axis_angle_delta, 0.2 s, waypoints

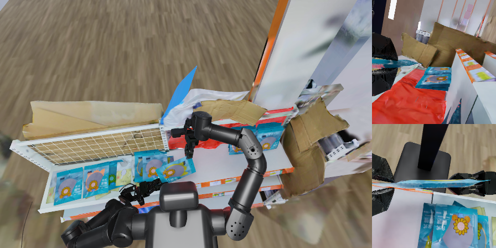R 380 -55 297, -38 20 -90, 91 27 -32, 11. L 286 88 152, 29 -96 0, 91 28 -31, 11. Camera -111 -39 1375, 56 -1 -83, -5 -100 -2

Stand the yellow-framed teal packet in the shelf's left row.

right position: 0.0 -0.1 0.0; rotation: -0.73 -0.63 0.27 0.3; gripper: 0.0
left position: -0.1 0.3 0.1; gripper: 4.7
